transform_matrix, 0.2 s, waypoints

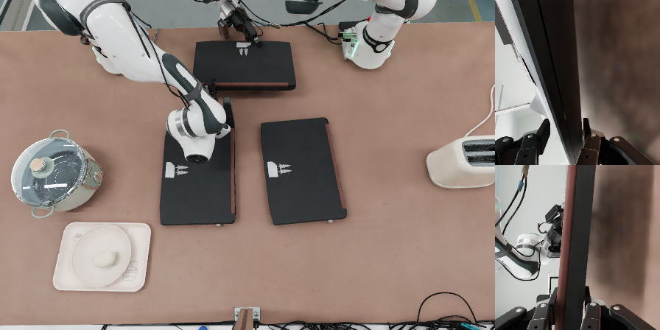R 187 -111 104, -96 9 -26, 27 8 -96, 31. L -32 68 52, 79 57 -24, -30 2 -95, 43. Camera 854 30 1052, -34 -1 -94, 1 100 -2
right matrix: 0.065 0.270 -0.961 0.187 0.993 0.080 0.090 -0.111 0.101 -0.959 -0.263 0.104; gripper: 0.031
left matrix: 0.534 -0.304 0.789 -0.032 -0.824 0.021 0.566 0.068 -0.189 -0.952 -0.240 0.052; gripper: 0.043

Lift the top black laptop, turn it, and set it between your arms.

right matrix: 0.060 0.262 -0.963 0.185 0.993 0.087 0.086 -0.110 0.106 -0.961 -0.255 0.105; gripper: 0.000
left matrix: 0.538 -0.292 0.791 -0.029 -0.826 0.006 0.564 0.068 -0.169 -0.956 -0.238 0.052; gripper: 0.004
